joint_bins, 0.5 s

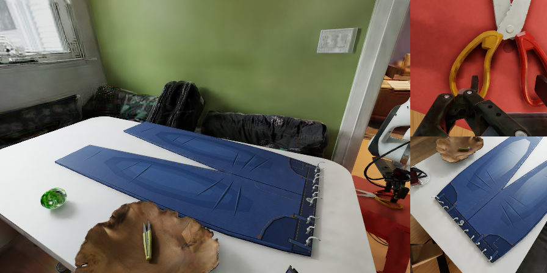R joints -45 83 -17 -78 45 154 60, 270 -559 -221, 0 0 -100, 50 -87 0, 70. Camera 240 560 452, 71 -56 -43, -62 -78 -3

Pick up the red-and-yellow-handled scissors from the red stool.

127 128 128 129 127 128 129 203
